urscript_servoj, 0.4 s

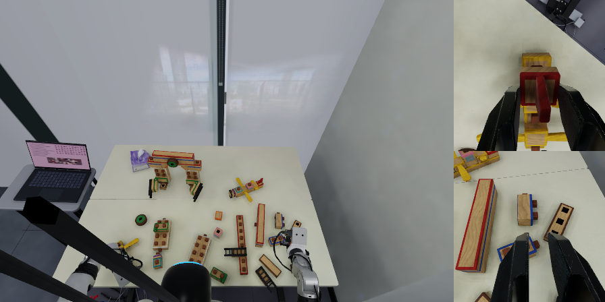R joints 10 -62 -46 -18 77 62 -8, 271 -349 150, 83 -12 -55, -15 -99 -1, 16. L joints -75 102 -86 3 15 -51 -56, 196 293 56, -1 1 -100, -56 83 1, 31. Camera -62 -68 1000, 68 -4 -73, -3 -100 2
servoj([0.1765, -1.0845, -0.7965, -0.3161, 1.3474, 1.0746, -0.1426]) # right
rq_move(206) # right
servoj([-1.3156, 1.7736, -1.4924, 0.0490, 0.2535, -0.8975, -0.9786]) # left
rq_move(159) # left

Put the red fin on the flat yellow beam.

rq_move(207) # right
servoj([-1.2836, 1.7691, -1.5040, 0.0400, 0.2849, -0.8594, -0.9248]) # left
rq_move(255) # left
